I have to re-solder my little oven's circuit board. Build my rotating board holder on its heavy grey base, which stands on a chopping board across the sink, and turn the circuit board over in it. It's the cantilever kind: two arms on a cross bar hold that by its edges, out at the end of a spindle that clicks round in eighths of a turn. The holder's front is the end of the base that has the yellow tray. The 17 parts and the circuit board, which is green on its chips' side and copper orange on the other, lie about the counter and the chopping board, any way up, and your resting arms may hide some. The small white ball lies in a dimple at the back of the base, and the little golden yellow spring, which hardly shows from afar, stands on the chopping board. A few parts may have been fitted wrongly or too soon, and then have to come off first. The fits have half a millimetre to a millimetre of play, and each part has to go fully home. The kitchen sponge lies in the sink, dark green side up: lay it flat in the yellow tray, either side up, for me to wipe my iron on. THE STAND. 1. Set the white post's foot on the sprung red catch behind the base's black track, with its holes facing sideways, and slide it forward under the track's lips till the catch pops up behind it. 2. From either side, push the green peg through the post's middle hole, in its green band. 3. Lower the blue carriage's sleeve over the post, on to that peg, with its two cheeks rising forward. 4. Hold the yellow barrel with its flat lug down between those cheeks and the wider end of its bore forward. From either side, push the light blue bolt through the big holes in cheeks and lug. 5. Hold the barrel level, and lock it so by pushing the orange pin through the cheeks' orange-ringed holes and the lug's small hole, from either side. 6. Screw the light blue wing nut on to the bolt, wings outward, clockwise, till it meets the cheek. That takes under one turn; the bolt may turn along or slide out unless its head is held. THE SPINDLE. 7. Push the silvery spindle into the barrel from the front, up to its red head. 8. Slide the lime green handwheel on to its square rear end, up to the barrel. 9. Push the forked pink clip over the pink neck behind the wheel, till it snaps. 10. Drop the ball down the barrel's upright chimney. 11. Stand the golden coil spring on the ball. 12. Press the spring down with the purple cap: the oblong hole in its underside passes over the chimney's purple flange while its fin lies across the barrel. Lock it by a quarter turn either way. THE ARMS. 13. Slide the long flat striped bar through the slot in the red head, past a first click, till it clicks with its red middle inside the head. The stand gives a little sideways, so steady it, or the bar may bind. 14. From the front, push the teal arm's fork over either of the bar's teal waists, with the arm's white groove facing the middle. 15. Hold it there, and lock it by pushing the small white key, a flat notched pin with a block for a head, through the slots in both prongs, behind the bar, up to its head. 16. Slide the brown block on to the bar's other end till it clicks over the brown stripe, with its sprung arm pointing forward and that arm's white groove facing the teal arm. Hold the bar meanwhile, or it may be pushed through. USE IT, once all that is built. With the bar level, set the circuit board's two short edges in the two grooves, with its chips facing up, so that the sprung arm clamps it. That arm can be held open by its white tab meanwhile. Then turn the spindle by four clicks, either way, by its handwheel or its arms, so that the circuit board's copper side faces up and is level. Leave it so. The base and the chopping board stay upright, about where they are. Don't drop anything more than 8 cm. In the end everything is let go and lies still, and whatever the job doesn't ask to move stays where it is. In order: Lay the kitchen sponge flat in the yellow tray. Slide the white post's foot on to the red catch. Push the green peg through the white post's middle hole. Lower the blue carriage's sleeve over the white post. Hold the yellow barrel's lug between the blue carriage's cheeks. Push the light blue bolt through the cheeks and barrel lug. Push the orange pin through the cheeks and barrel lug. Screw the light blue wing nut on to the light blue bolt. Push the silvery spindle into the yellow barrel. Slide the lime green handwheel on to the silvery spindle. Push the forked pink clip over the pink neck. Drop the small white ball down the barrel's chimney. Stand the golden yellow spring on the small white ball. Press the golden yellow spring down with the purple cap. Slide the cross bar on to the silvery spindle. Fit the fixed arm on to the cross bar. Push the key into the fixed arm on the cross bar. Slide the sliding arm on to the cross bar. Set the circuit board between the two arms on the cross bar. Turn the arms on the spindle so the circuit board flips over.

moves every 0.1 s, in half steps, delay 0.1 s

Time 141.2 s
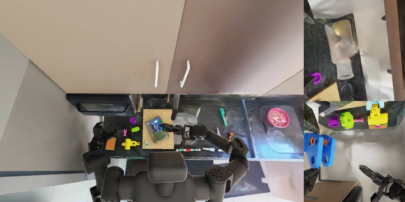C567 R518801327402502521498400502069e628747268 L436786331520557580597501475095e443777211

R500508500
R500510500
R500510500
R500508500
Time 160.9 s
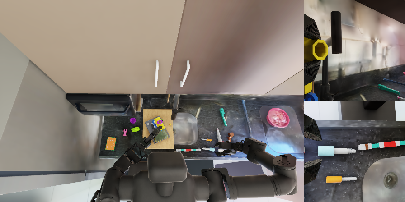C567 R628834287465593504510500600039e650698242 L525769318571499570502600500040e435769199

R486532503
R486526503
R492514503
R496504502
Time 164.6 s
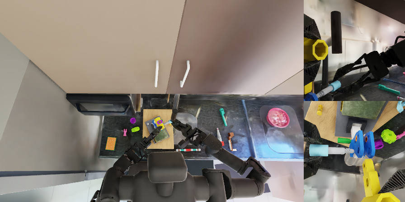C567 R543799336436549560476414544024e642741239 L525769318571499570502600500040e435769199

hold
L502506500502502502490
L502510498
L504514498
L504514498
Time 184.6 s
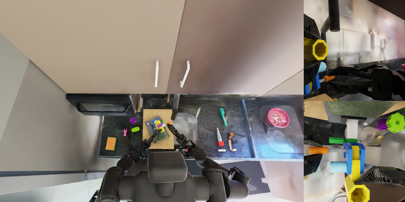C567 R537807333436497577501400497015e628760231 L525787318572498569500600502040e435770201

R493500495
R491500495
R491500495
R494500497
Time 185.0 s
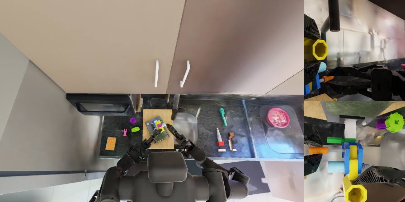C567 R535807332436497577501400497015e627761231 L525787318572498569500600502040e435770201

R494500497
R491500495
R491500495
R489500493
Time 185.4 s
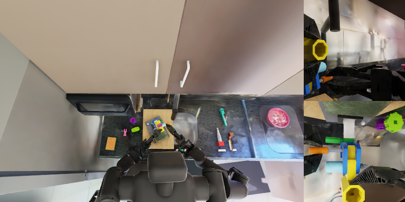C567 R535807332436497577500400496015e627761231 L525787318572498569500600502040e435770201

R489500493
R489500491
R485502489
R483502490
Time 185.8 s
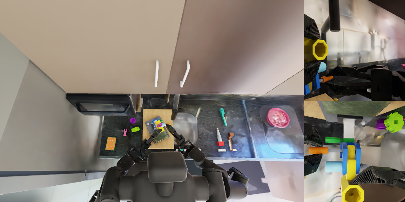C567 R535807332437497577500400496015e626761231 L525787318572498569500600502040e435770201

R500500500500500500490
R500500500
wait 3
L500500500
L498498502496500498490
L498498502494500497490
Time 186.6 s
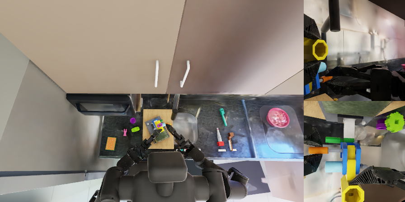C567 R534807332437497577500400496015e626762230 L525787318572499569501600501040e435770201

hold
L500500500502500500490
L500502500504500504490
L500502498506500503490
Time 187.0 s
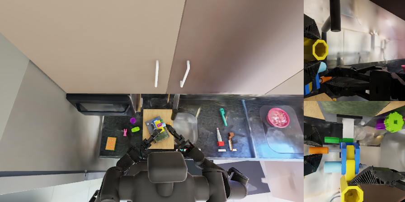C567 R534807332436497577500400496015e626762230 L525787318572499569501600501040e435770201

L500502498508500503490
L500502498508498503490
L500502500508498503490
L500502500502500502490
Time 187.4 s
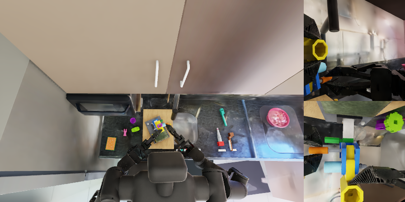C567 R534807332437497577500400496015e626762230 L526787317572497569499600506040e435770201

L498502500
L498500502496500498490
L498500502494500499490
hold
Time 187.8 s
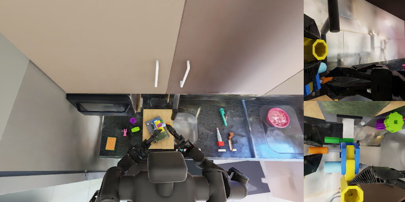C567 R534807332437497577500400496015e626762230 L525787318572498569501600503040e435770201

hold
hold
hold
L500502500500500500514
L500500500500500500512
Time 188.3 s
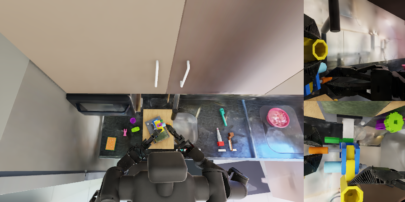C567 R534807332437497577500400496015e626762230 L525787318572498569500600503040e435770201

L500500500500500500511
L498502500500500500505
hold
hold
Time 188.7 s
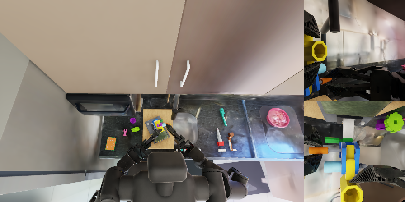C567 R534807332437497577500400496015e626762230 L525787318572498569501600503051e435770201

hold
R498500498
R496500496500502500490
R491500495
R489500493500502502490
R489500495
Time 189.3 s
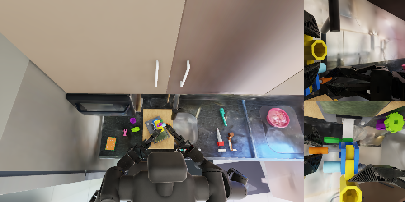C567 R533807332438497578500400496015e625762230 L525787318572498569501600503051e435770201

R489500495
R491500495
R491500495
R491500495
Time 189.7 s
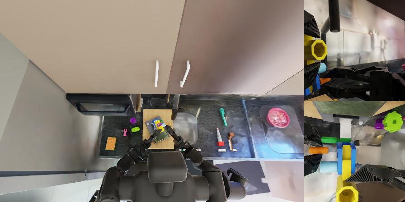C567 R532807331438496578500400495015e624763229 L525787318572498569501600503051e435770201

R489500495
R489500495
R489500495
R491500495
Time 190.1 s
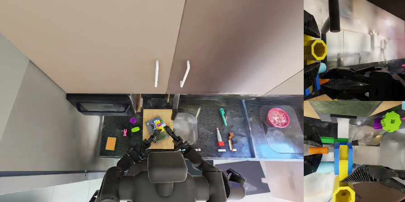C567 R531807330438496578500400495015e624764229 L525787318572498569501600503051e435770201

R492498497
R491498495
R489500495
R489500495
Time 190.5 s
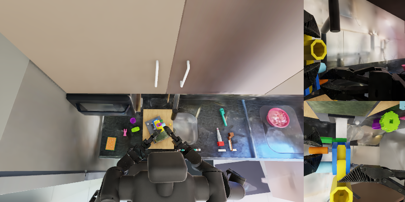C567 R530807330438496578500400496015e623764229 L525787318572498569501600503051e435770201

R489500495
R491500495
R489500495
R491498495
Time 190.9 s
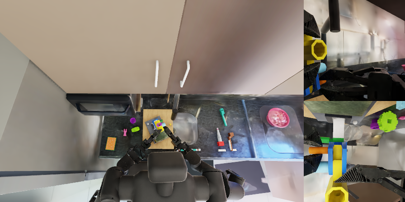C567 R528807329438496578500400495015e623765228 L525787318572498569501600503051e435770201

R491498495
R489500495
R489500495
R489500495
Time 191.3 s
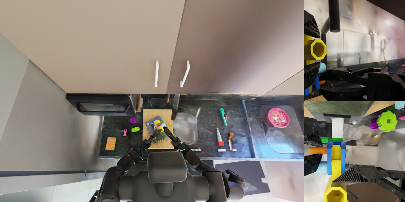C567 R527807329438496579500400495015e622765228 L525787318572498569501600503051e435770201

R500500500500500500490
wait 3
R498500500500500500514
R498500500500500500508
R498500500500500500506
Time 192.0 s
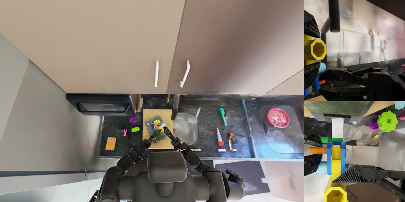C567 R527808329439496579500400495018e622765228 L525787318572498569501600503051e435770201

hold
hold
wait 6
R509500489 L489500487
R516500480 L475500474
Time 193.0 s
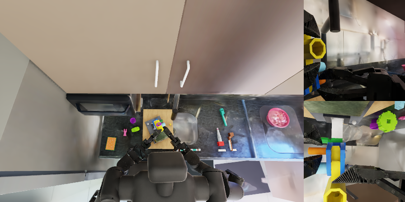C567 R527807329438496579500400495021e622765228 L525787317572497569501600503051e434769201

R529498467498498498500 L460506466496498500500
R536498458 L450512467494496501500
R533482467487488493510 L443536490480490500500
R526470477477478490510 L439556512466482499500
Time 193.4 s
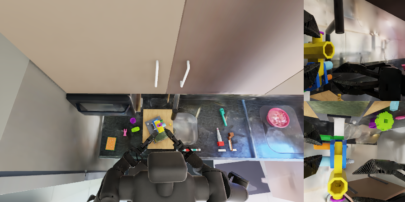C567 R532805321435500576500400499023e629758227 L515790312570501571502600497051e430764195

R520454502479476488513 L451566511456482502500
R510456515478476486508 L464566502450486501500
R504466520485484491505 L481556490450490501506
R504476522493492493500 L492550483452492505506
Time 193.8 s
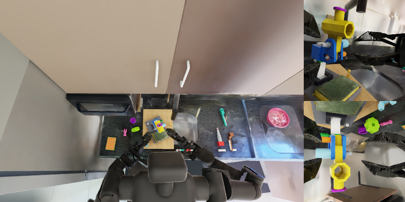C567 R534797323425514564492401513035e639746232 L507804314562528573502593463052e431762192

R501494510496496496500 L503542474450494505506
R503496506 L509536469448496503500
R504504502 L509530467448496505500e519514506
R506506501 L505526469448496507500e520524518
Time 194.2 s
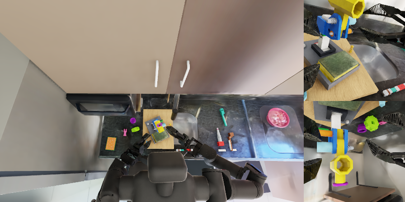C567 R533796324424516563491401514036e641743234 L506814307557558559499572430058e435764192

R504506502 L503518472448498507500
R504506502 L498514476450496507500
R502504500 L486512483451494509500
L480512484451492509500e515544573
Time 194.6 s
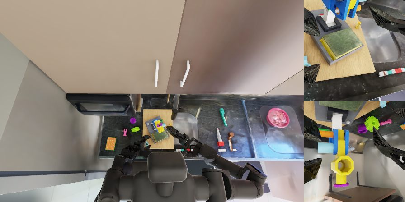C567 R534796324424517563491402515036e641743234 L504820300550580532497539408058e440771200

L469508493451490509500e501540590
L461510494451492511500
L462506504463492510500
L471504507473494507500e471510573
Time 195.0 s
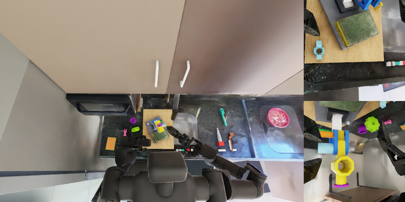C567 R534796324424517563490402515036e641743234 L496822297542590506503505400058e440777214

L486502503486496501500e466500546
L494500505
L504500498
L504500498
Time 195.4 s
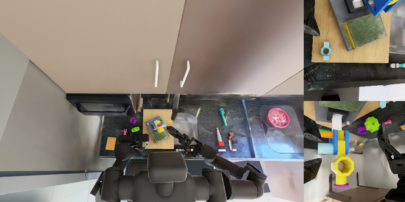C567 R534796324424517563490402515036e641743234 L494823298541591501505499400058e438778221

L504500498
L504500498
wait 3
R487508513502500504500 L510518499
R472516525503502508500 L518538500500502502500
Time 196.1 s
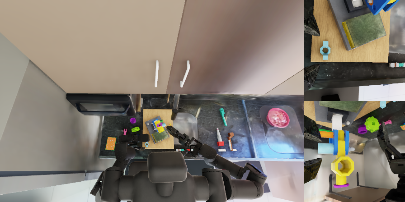C567 R533797324424516563491402515036e640745234 L495824299542591502505500400058e437778221

R467512527503502506500 L520542496e487498513
R468502523 L518536496e482496516
R482498516 L510528499
R491496507 L510524497
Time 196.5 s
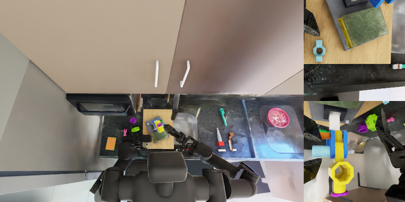C567 R528799329424514564494401514036e636751235 L499831298541591501504499400058e436778222

L506514499
L502506500e493498507
R498500500500500500465 L500502500500500500460e491498507
R500500498500500500465 L498500500500500500460
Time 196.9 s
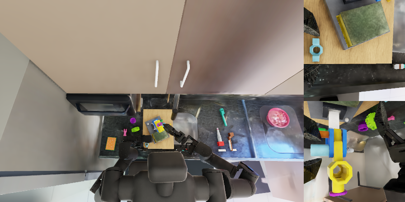C567 R528799329424514564493401514027e635752236 L499833298541591501504499400051e436778223

R500498500500500500474 L500498500500502500460
R500498500500500500476 L500500500500500500460
R500500500500500500476 L498500500500500500460
R500500500500500500476 L500500500500500500460
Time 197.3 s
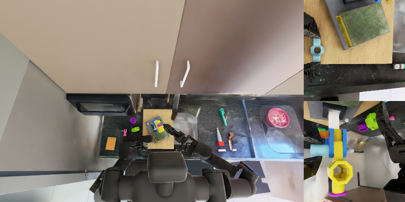C567 R528799329424514564493401514025e635752236 L499833298541591501503499400045e436778223

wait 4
L496480502500498498490
L494458505502496496490
L492446503507488489490
L492448499512482483490e477480450
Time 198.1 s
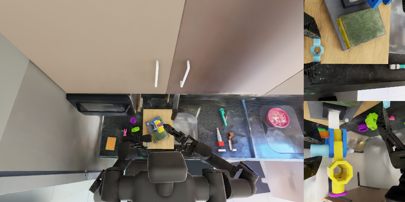C567 R528799329424514564493401514025e635752236 L499826299544589504507501400045e435776218

L490468479517472474490e482460385
L486484465523466470490
L486498445518464464490
L482502443514464462490
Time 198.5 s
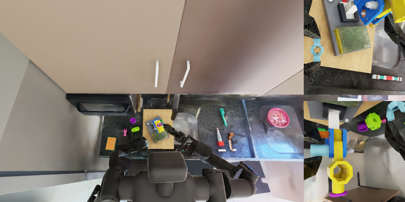C567 R528799329424514564493401514025e635752236 L499820297559577526526513404045e434769201

L480506446508464459490
L483508447504466457490e512418416
L485510453498468456490e495440450
L493512452493474454490
